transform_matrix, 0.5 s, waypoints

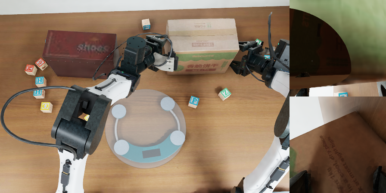R 506 -298 79, 69 60 -40, -53 4 -85, 67. L 521 -56 104, 67 -66 -35, -48 -2 -88, 68. Camera 34 30 895, 36 -1 -93, -4 -100 0
right matrix: 0.491 -0.526 0.694 0.506 -0.801 0.041 0.598 -0.298 -0.343 -0.849 -0.401 0.079; gripper: 0.067
left matrix: -0.572 -0.476 0.668 0.521 -0.753 -0.017 -0.657 -0.056 0.324 -0.879 -0.349 0.104; gripper: 0.068

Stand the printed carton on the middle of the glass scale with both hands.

right matrix: 0.534 -0.534 0.655 0.499 -0.760 0.036 0.649 -0.260 -0.370 -0.845 -0.387 0.147; gripper: 0.068
left matrix: -0.612 -0.474 0.634 0.497 -0.718 -0.003 -0.696 -0.086 0.331 -0.881 -0.339 0.171
